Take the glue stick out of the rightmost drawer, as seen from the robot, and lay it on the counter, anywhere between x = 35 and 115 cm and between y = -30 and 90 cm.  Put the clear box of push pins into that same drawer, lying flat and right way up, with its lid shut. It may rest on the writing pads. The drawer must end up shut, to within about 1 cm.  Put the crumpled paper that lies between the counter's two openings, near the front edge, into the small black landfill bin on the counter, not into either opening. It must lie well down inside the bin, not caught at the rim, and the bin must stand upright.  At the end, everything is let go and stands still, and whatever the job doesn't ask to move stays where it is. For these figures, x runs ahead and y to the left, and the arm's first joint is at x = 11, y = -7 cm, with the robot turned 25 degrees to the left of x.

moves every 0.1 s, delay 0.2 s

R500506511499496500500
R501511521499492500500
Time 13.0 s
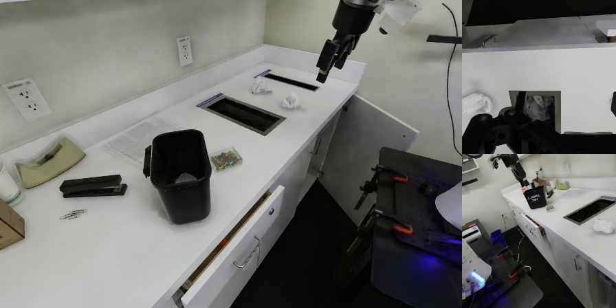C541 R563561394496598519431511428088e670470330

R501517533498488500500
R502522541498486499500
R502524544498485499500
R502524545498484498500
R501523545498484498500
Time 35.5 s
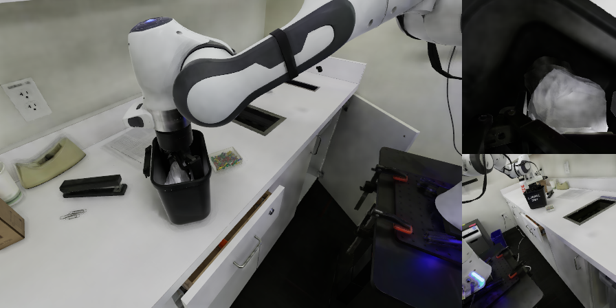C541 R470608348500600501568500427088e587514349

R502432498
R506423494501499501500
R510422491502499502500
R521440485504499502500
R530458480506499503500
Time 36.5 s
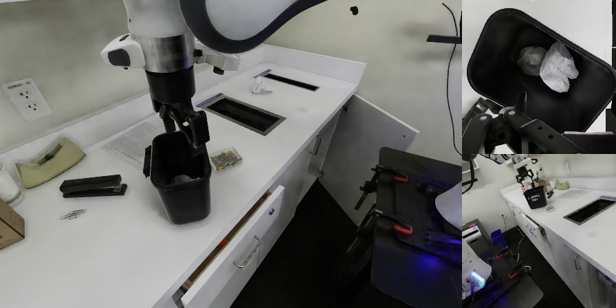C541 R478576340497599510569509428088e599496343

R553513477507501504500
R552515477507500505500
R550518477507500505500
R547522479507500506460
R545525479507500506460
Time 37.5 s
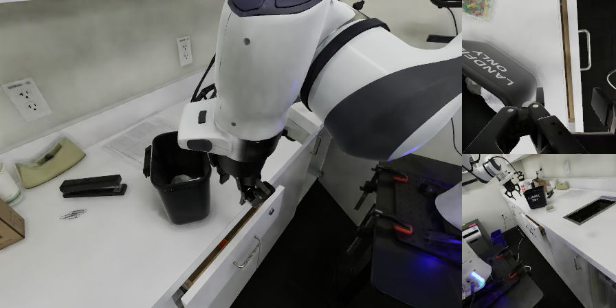C541 R503593323490595529568527432044e615482336

R521541487505499505490
R517544488504499505500
R515547488504499505500
R514548487504499504500
R514548487504499504500
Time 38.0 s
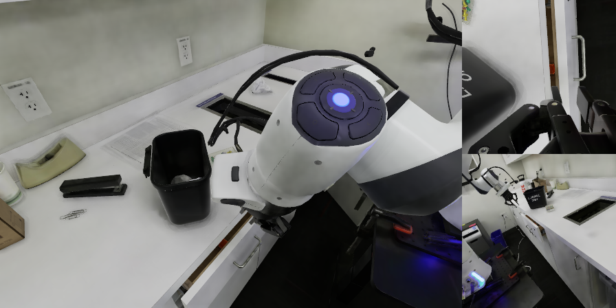C541 R510608319486592537567537436024e613484332

R513548486503499504500
R513547486503499504500
R513547486503499504500
R513548486503499504500
R512548487503499504500
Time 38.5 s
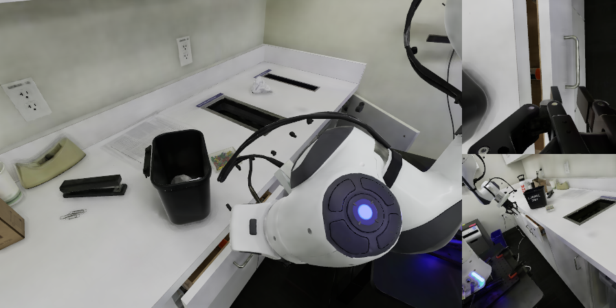C541 R514624315482588544566544440024e606490328

R511549488503499503500
R506549494504499503500
R501548499504499503500
R498536500502499503500
R495532503501499503500
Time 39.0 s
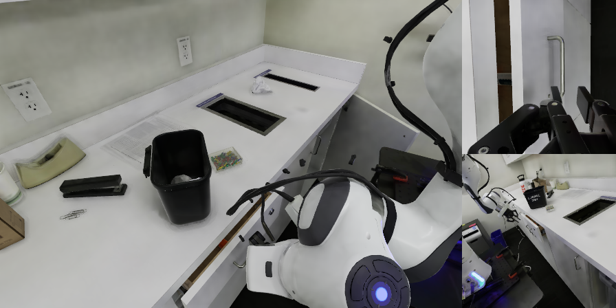C541 R518641313478583551565551444024e600498322

R494526505501499502500
R494524506
R496521504500499502500
R497520502
R499517501
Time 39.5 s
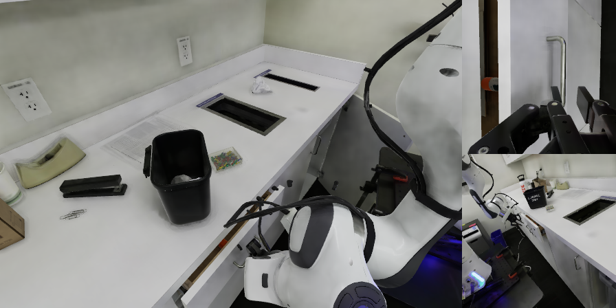C541 R515650318476580555564556447024e595505319

R500515500499499501500
R500514499
R500514499
R500514499
R501513499498499501500
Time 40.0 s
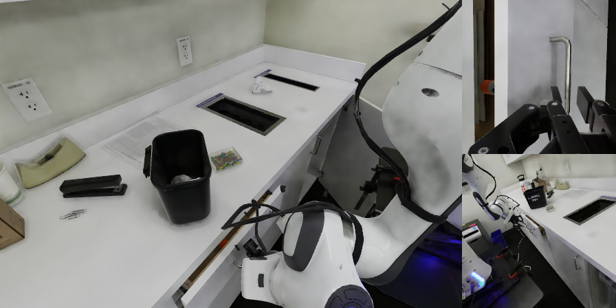C541 R514653320475579557564557449024e593508318

R502510497
R503508496
R504507494
R504506494
R504506494
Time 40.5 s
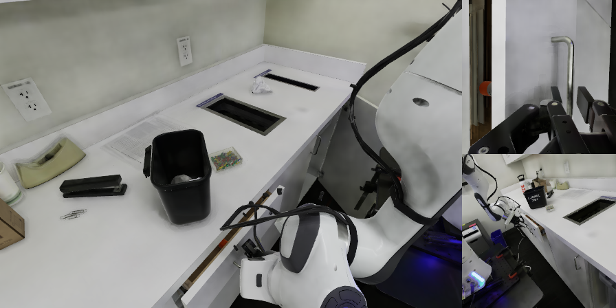C541 R513655321474578557564558450024e592510318

R505505496
R505503498
R504501500
R504500500
R503499501
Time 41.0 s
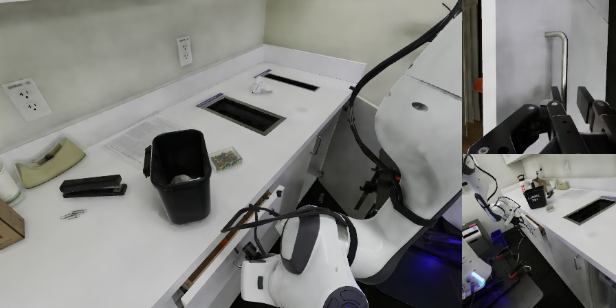C541 R513657319473579555564557448024e592511318

R502498501
R501497500
R501497500
R501497500
R501497500
R500497500
R500497500
R500498500
hold
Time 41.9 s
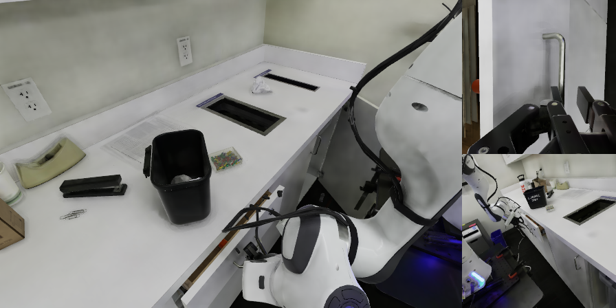C541 R514657320473579555564557448024e592510318

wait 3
R499504503
R497508506
R496512508
R494516510
R494519510
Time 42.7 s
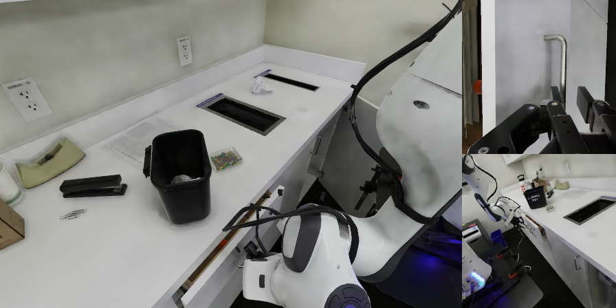C541 R514657321473579555564557449024e592510318

R492522510
R492519506
R491515503
R491512500
R491510499
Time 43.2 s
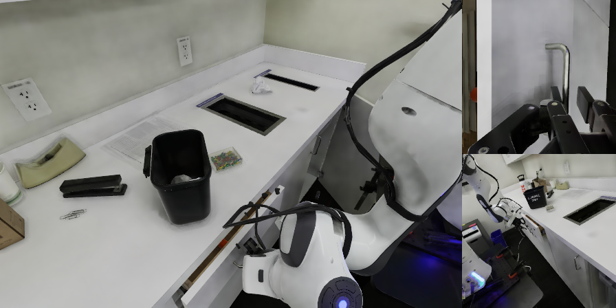C541 R514660324474579556564557449024e591512318

R491509499499500500476
R491509499499500500476
R493509500499500500479
R495508500500500500490
R497507499499500500492
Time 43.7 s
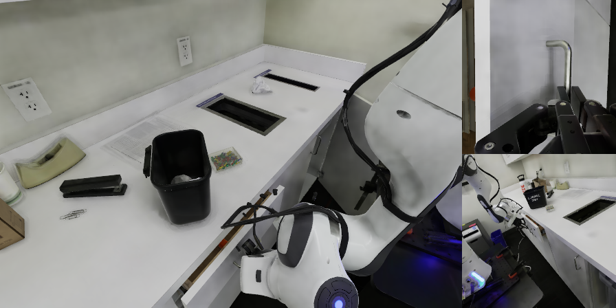C541 R513661324473579555564558449008e590513318

R498507498499500500492
R498507498499500500492
R498507498
R498507498
R498507498
R498507498
R507507491
R517507483
R527507474
R538507466
R548507458
R555507452
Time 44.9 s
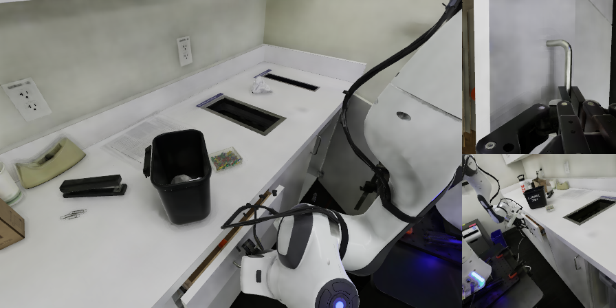C541 R514661323472578556563559449008e591513317

R558507450
R557507450498499498492
R555507452497499497492
R550507456497499497492
R542507463497500497492
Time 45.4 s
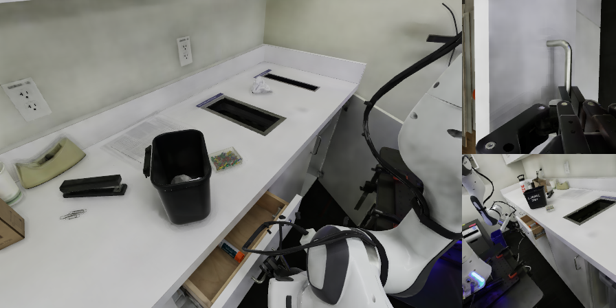C541 R528661312472577557562560450008e595510312

R537507467497500497492
R532507470497500497492
R529507473497500497492
R527507475497500497492
R524507477497500497492
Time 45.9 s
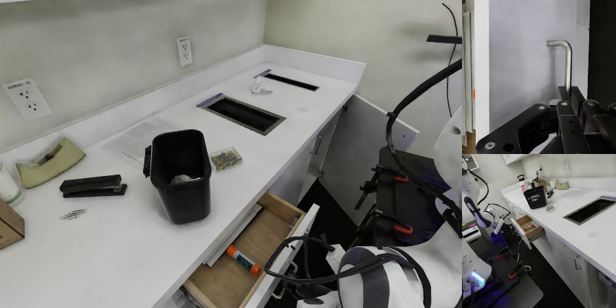C541 R536661305472577557562560450008e597508309

R523507478497500497492
R523507478497500497492
R523507478497500497492
R524507477497500497492
R524507477497500497492
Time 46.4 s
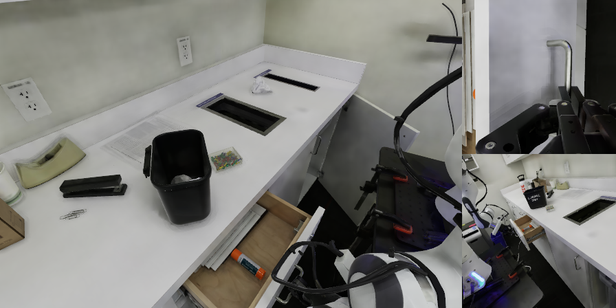C541 R539661302472577557562560450008e598507307

R522507479497500497492
R520507480497500497492
R518507482497500497492
R516507483497500497492
R516507484497500497492
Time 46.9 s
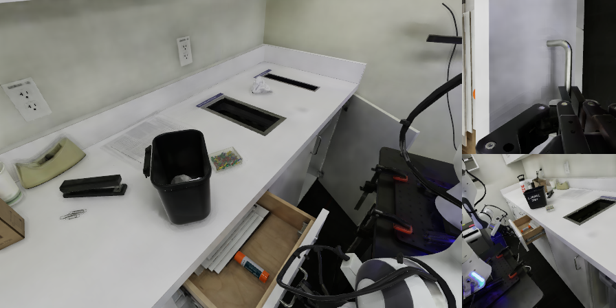C541 R541661301472577557562560450008e599507307

R516507484497500497492
R516507484497500497492
R516507484497500497492
R510507488497500497492
R505507493497500497492
R500507496497500497492
R496508499497500497492
R496508499497500497515
R496508499497500497515
R497507499497500497515
R499505501499499497506
hold
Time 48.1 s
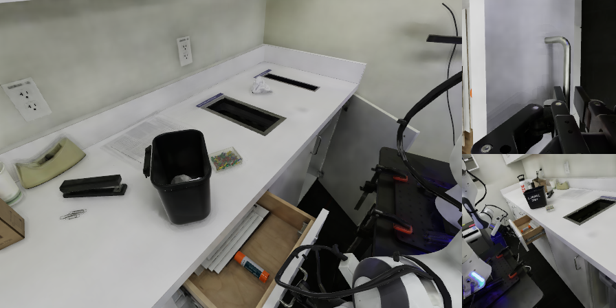C541 R540662300473579555563558448023e598508307

R502499500
R502497500
R503497500
R502497500
R502497500
